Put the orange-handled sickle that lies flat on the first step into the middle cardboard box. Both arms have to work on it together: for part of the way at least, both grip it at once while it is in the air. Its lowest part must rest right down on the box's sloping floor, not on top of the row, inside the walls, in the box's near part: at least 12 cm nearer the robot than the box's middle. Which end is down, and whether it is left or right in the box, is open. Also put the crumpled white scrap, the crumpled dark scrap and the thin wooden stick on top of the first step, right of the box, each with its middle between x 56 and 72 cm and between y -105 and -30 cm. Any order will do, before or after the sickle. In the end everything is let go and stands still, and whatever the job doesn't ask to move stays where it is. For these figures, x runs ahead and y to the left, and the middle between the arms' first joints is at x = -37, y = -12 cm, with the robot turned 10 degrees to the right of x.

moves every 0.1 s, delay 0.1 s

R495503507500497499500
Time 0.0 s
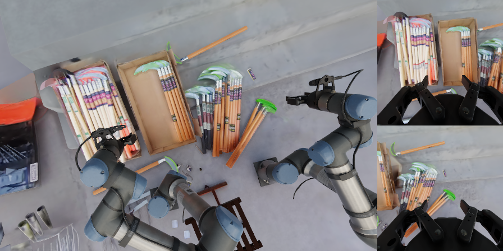C579 R628700326489588547597500523088 L424699276488587548597499525088

R489505514500494498500
R477511528500488496500
R470515537500484494500
R461519547500479492492
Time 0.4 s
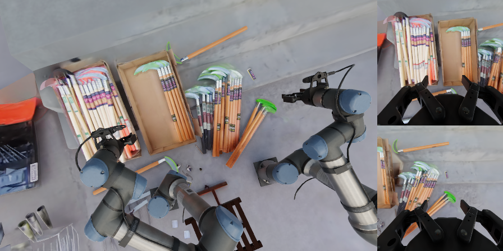C579 R622703335487588545594496535088 L424699276488587548597499525088

R458520551500476491492
R455521554500474491489
R456520554500474491500
R457520553501474491493
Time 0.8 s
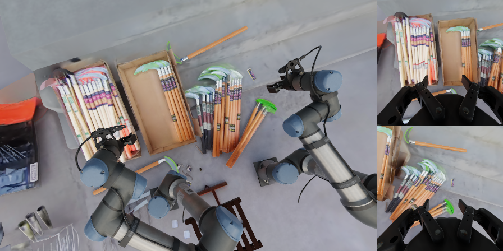C579 R606711354484590541577486562076 L424699276488587548597499525088

R457520553501473490500
R457521553500472490493
R457521553500472490500
R457521553500473491494
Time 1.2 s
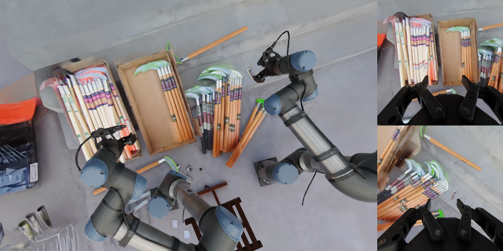C579 R590719373482592535549477584069 L424699276488587548597499525088

R457521552501473490500
R457521553500473490494
R457522552500473490500
R457522553500473491493
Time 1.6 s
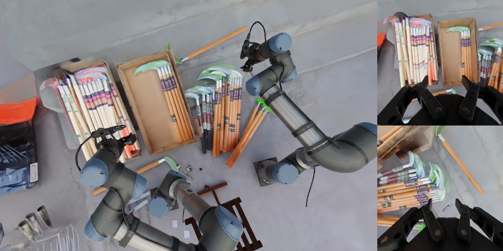C579 R574727392483594529514473595062 L425699276488587548597499525088

R457522552500473490500
R457522553500474490493
R456523554500475490500
R457527556500477492494
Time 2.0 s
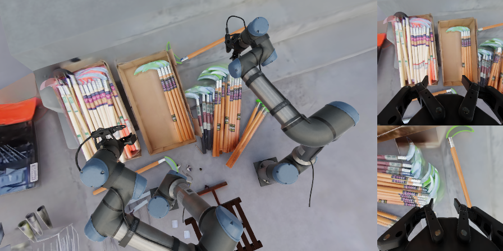C579 R558734412485596524479473594055 L425699276488587548597499525088

R458531556500479493500
R464535553500484494500
R468537549500487495500
R476534540500493497500
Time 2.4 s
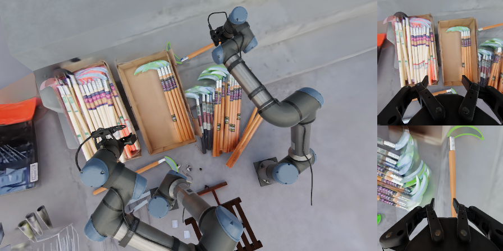C579 R546744429488597522458475587052 L425699276488587548597499525088

R481532534500496499500
R489524523
R493519518
R497509508
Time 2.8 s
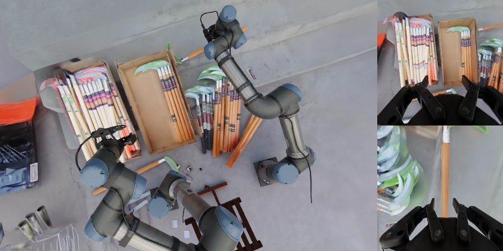C579 R539755441488597521453476585052 L425699276488587548597499525088

R498505503
hold
hold
R500498500
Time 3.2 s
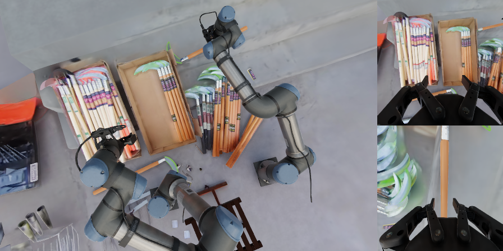C579 R538757442488597521453476585052 L425699276488587548597499525088

R500498500
hold
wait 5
R499503503500500500495
R498506505500500500495
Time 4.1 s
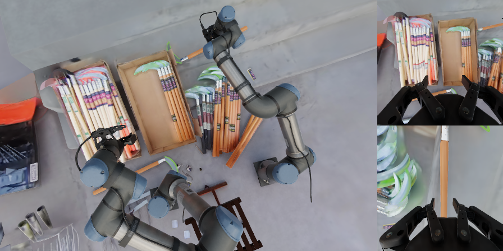C579 R538756442488597521453476585052 L425699276488587548597499525088

R497509507500500500492
R497511506
R497511506501501500495
R497511506
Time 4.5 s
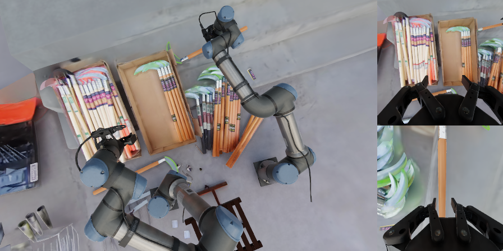C579 R537759444488597522453475585044 L425699276488587548597499525088

R498512505
R497510504
R499513501
R499515501
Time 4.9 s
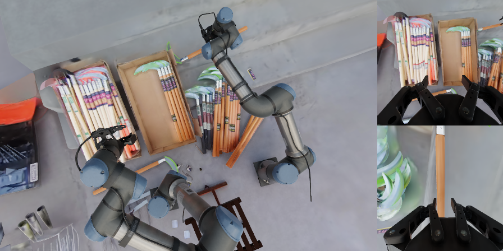C579 R536762446488597523454474585042 L425699276488587548597499525088

R500514500
R500511500
R500512499
R500508500
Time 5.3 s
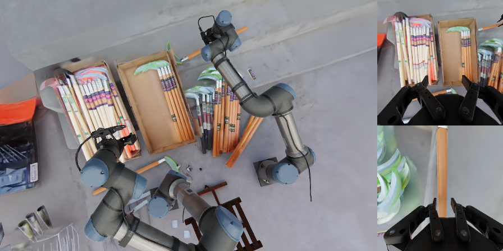C579 R536767446488597522454475585042 L425699276488587548597499525088

R500507500
R500506500
R500503500500500500460
R500501500500500500460
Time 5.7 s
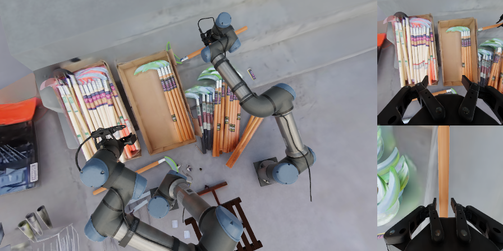C579 R536769446488597522454474585040 L425699276488587548597499525088

R500501500500500500460
R500500500500500500471
R500500500500500500471
R500500500500500500471
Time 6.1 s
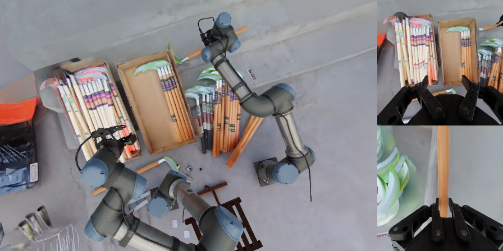C579 R536769446488597522454474585029 L425699276488587548597499525088

R504497501 L505500508501503500500
R509494502 L510499516501506499500
R518487504 L520499534503512499500
R523481505 L526498544503517498500
R527471503 L534497557505522498494
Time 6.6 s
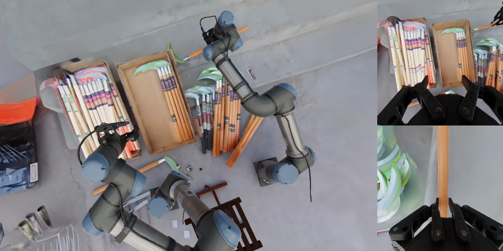C579 R542766447488597522454475585029 L431698286496586552599497513088

R527461500500500502490 L537496561505524497494
R521450493498500504490 L539497565505526497491
R513444487497499506490 L539497564505526497500
R504445477497501506490 L538497564506527498493
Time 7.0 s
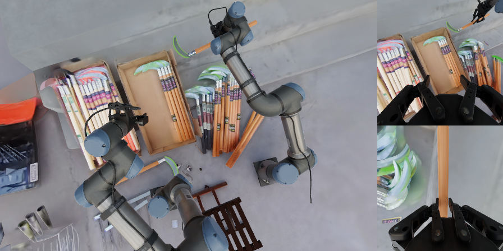C579 R549752446485597520454475585029 L442697306513582555599494485080

R500447471497503506490 L539497564506527498500
R492461460497509505490 L538497564506527497493
R485472453496512504490 L539497563505527497500
R479485447497515503490 L538497562505527497494
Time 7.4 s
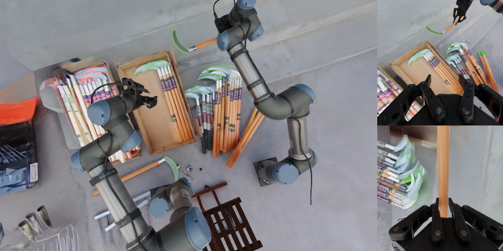C579 R548735431479596517464476590029 L458696333537577552585494448072

R478489448497515502490 L539497563505527498500
R477495448497516502490 L539498563506526497494
R477495449497516502490 L539498563506526497500
R479495453497515502490 L539500563505526497494
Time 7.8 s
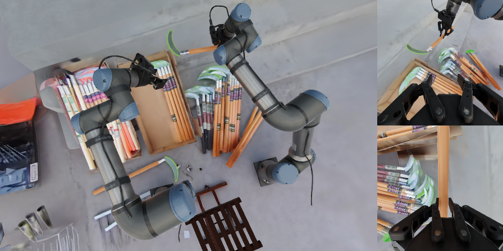C579 R540732412480597517483480596029 L472694356556572541563496422066

R481495457497513502490 L539502563505526497500
R485496465498511502490 L539513560505527497495
R486497470498509502490 L538522557506527497500
R490497479499507501490 L534534548505526498500
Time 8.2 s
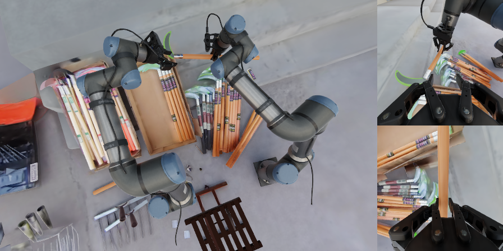C579 R534731398481597517498482598029 L486698378570568524533500405061

R492498484499505501490 L531539540505524498500
R496499492 L524539529504520498500
R498499496 L519536523503516498500
L512527515502511498500
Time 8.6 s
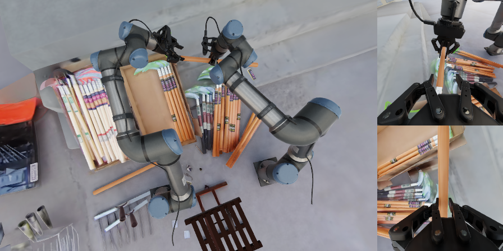C579 R532731394481597517502483599029 L495711390576565509507505400061

L510521511501508499500
L505511506501504499500
L503506503
hold
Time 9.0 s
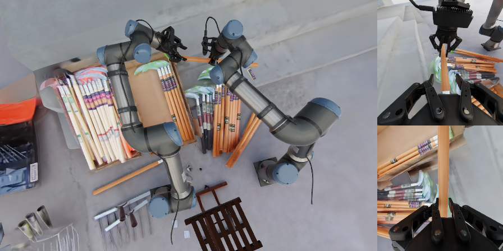C579 R532730394481597517502483599029 L498716393577564504500507400061

hold
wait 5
L505505499500500500494
L511510499500500500494
L516514498500500500487
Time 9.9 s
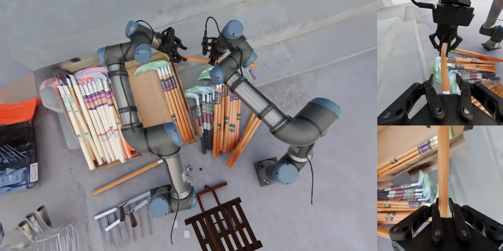C579 R532730394481597517503483599029 L499718393577564504500507400056

L518515499500500500492
L515515499500500500491
L512515500
L506513500
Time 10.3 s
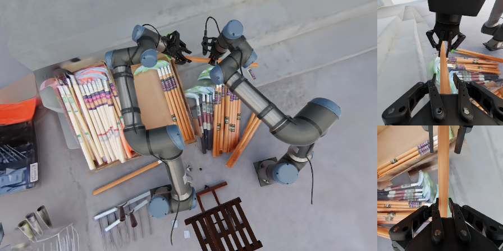C579 R532730394481597517503483599029 L504723393577564504500507400046

L504512500
L502507500500501501460
L502502500500501500460
L501500500500500500460
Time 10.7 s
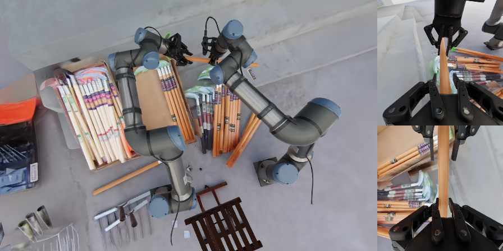C579 R532730394481597517503483599029 L505726393577564504499507400038

L501503500499500500470
L500503500499500500472
L500501500500500500472
L501502500500500500473
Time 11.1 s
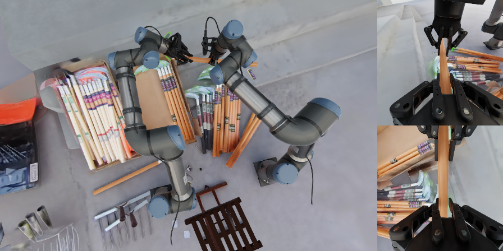C579 R532730394481597517503483599029 L505726393577564504499507400028

hold
hold
hold
hold
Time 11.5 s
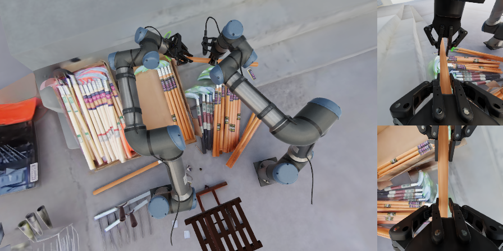C579 R532730394481597517503483599028 L505726393576564504499507400028

R497500496500501501490 L497500497500501501490
R493500491500502502490 L494499493500502502490
R487499483501504504490 L488497486501504504490
R483497478501505505490 L484493482501505505490
R478497471502507506490 L479492476501507506490
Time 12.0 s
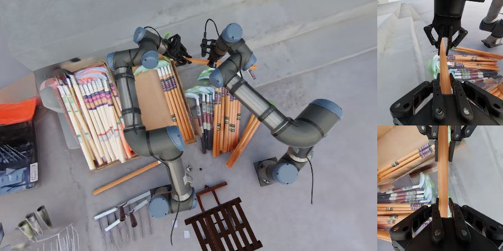C579 R528731389478596518507483598028 L502725389574567501495508400027

R474497467502508507490 L476491474501508506490
R468498462502510507490 L471491470502510507490
R465499460502511508490 L468492469503511508490
R458502457503514508532 L463494469503514508490
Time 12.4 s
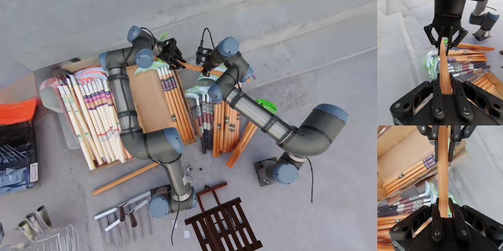C579 R517730375472593523521482596028 L492723379568573494482509402027

R455504457503516508532 L460496469503516508490
R452503457503518506532 L457500473503518506490
R455503458503519505522 L456504476503519506490
R456494456503520504510 L456505480504520504490
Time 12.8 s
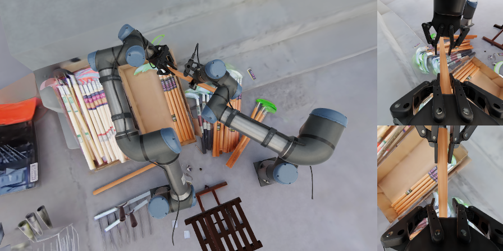C579 R501731359470589533543481588060 L477722368559579483460510409027

R458487455503520504500 L457508482503520504490
R472479467502513502500 L457510485503520503490
R486476480501505501500 L457511486503520504490
R505480486500501500500 L457512487503521503490
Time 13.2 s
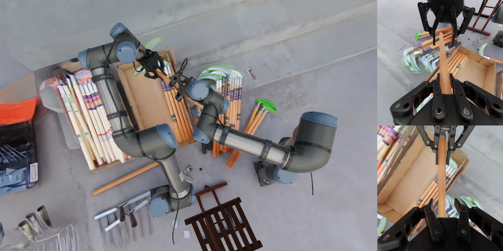C579 R490725347474587541558481579060 L462726362549583472437511423027

R514486482499502500500 L457511487503521503490
R525499482499503500494 L458511487503521503490
R529509484498502500494 L458510487503520503490
R531516486499502500493 L458511487502520503490
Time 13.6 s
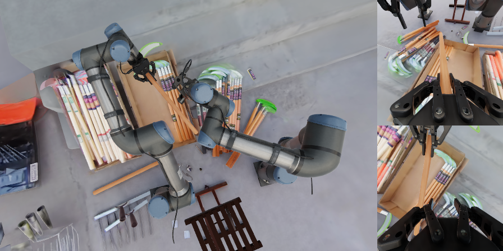C579 R497723341474588540560482578054 L447730357537586464419511443027

R530516487499502501500 L458511488502520502490
R531516488499503500500 L459516490502519502490
R531517488498503500500 L459520492503519502490
R530518487498503500500 L466530501502515502490
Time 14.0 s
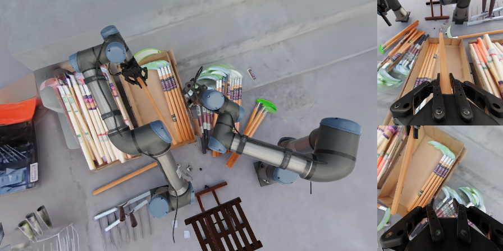C579 R508728336475588540563484576052 L432736353525587458407510465027

R529519486 L473538509502512502490
R527519484499503501495 L485546514501507501490
R525520482498503501495 L491549512500504500490
R521522480498504501493 L496547510
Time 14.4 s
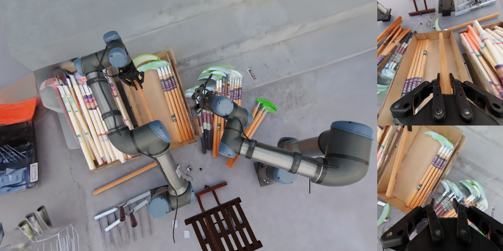C579 R517734331475589539565485574050 L425748356519589458403509476027

R519523479498503501500 L497545511
R515525477498503501495 L497540512
R514525477498503501500 L497537514
R509526475498504500500 L496532514
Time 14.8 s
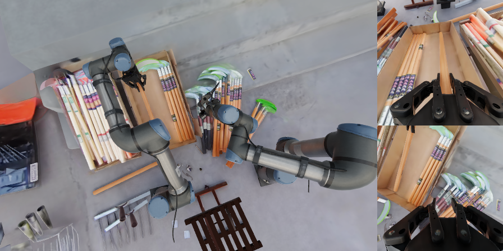C579 R524744322475589537569489572042 L424766361519588457403509476027

R507525475499504500500 L496529514
R503525474499504501500 L497525512
R502525474498504501500 L498523510
R499526473498504501495 L498519508
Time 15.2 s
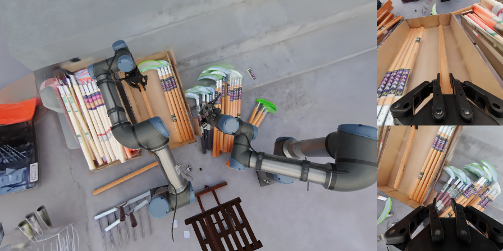C579 R525751314476590537572491569042 L423775365519588457403509476027

R497526474498504501495 L498517507
R495526474499504501494 L498513506
R494525474498504501500 L498510505
R493525473498503500500 L499505503500500501524
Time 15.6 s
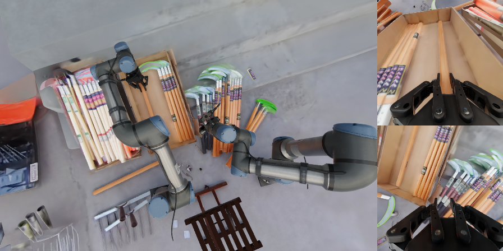C579 R524760304476590536576494565037 L422780367519588457403509476027

R493526474498503501500 L499502502500500501524
R493527474499503501500 L499501501500500501524
R494527475499504501500 L499500500500500500517
R494527476499503500495 L500491496
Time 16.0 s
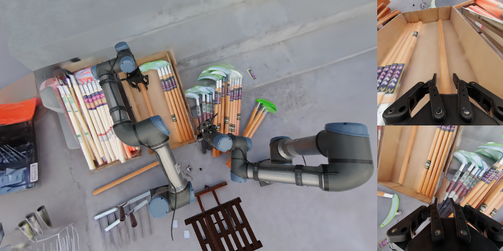C579 R521770293476591535579497562036 L422781368518588457403509476051

R494528477498503500495 L501481493
R494530478499503500494 L504461484
R495531479499503500500 L506448476
R496532482 L512439462
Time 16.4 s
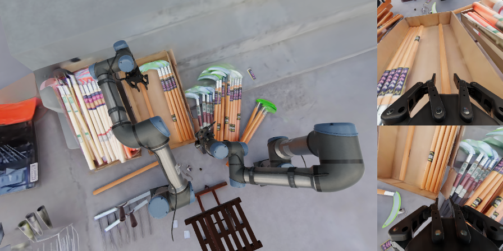C579 R518780285477591534581499558029 L424770363519588457403509477051

R496532483499502500500 L515439454
R497532485 L520444445
R497530487 L522449441
R498528490 L525455436
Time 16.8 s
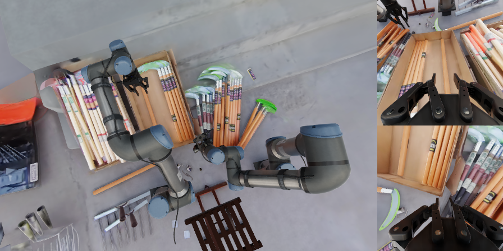C579 R517791279477591534582500557029 L431750344519588457403509476051

R498526491500501500500 L526456436
R500524493 L526457435
R500523494 L526457436
R500520495 L525459439
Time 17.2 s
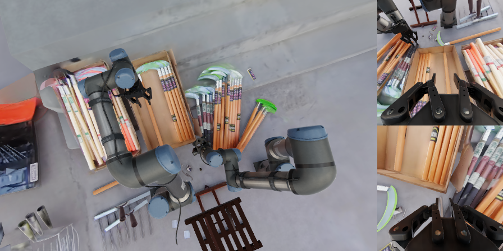C579 R516799276477591534583500556029 L441734320519588457403509476051

R500519496 L523462443
R501515497 L520468452
R501514498 L517473459
R501510498 L512481471
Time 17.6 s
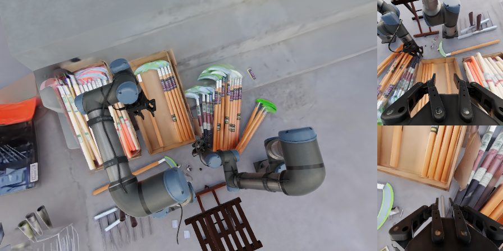C579 R516804275477591534583500556029 L448723304519588457403509477051

R501509499 L509486478
R501506500 L504493489
R502504500 L502497495
R502502500 L500499500
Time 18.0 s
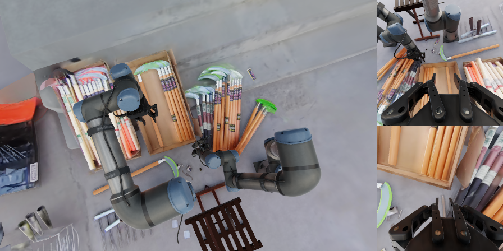C579 R515806274477591534583500556029 L451719297519588457403509477051

R502501500
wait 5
R500504501498500499495
R499508501497501498495
R499511501496501498493
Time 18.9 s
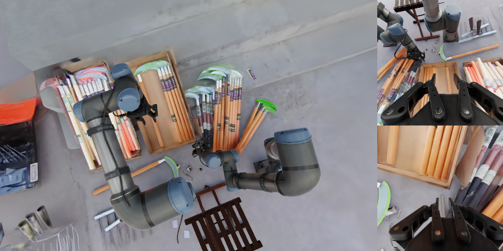C579 R516808274478592532583500556025 L451719297519588457403509476051

R498510500497501498500
R499510500
R498510500
R499511500
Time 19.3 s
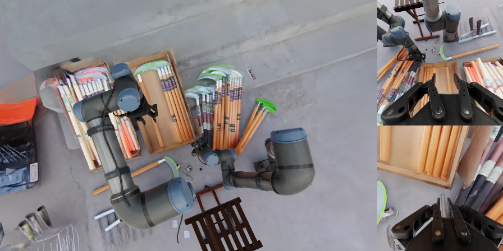C579 R515811274480593530583500555022 L451719297518588457403509476051

R500511500
R500510500
R501510500
R500509500
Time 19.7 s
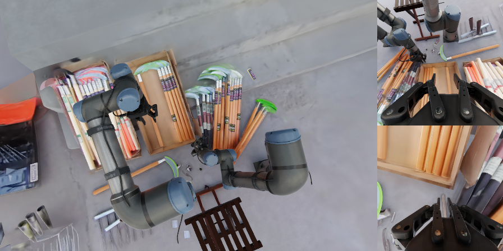C579 R515815274480593530583500555022 L451719297518588457403509476051

R500508500
R500505500
R500503500
R500502500
